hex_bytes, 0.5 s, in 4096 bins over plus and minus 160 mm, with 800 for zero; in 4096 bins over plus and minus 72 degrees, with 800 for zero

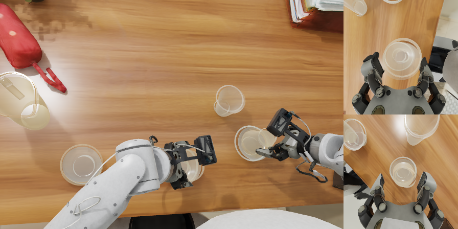R 421 751 178, -47 82 32, 61 3 80, 95. L 180 765 95, 59 80 13, 23 -1 -97, 97. Camera 864, 18 94 30, 98 -18 0

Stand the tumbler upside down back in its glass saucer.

B7F8786D98F38EF9C135E9E06465CF7B18E968C815
